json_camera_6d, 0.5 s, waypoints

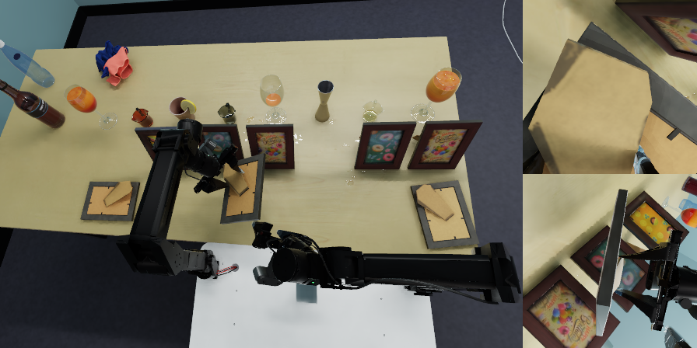R 17 137 737, -53 -31 79, -71 -34 -61, 85. L -80 12 856, 59 31 74, 67 -70 -24, 55. Camera 943, -13 -33 -93
{"right": {"position": [0.017, 0.137, 0.737], "rotation": [-0.459, 0.887, 0.041, -0.713, -0.341, -0.613], "gripper": 0.085}, "left": {"position": [-0.080, 0.012, 0.856], "rotation": [-0.447, -0.636, 0.629, 0.669, -0.704, -0.237], "gripper": 0.055}}

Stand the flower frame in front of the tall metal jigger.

{"right": {"position": [-0.027, 0.131, 0.764], "rotation": [-0.425, 0.892, 0.153, -0.717, -0.229, -0.658], "gripper": 0.086}, "left": {"position": [-0.082, 0.014, 0.841], "rotation": [-0.593, -0.441, 0.674, 0.469, -0.869, -0.156], "gripper": 0.014}}
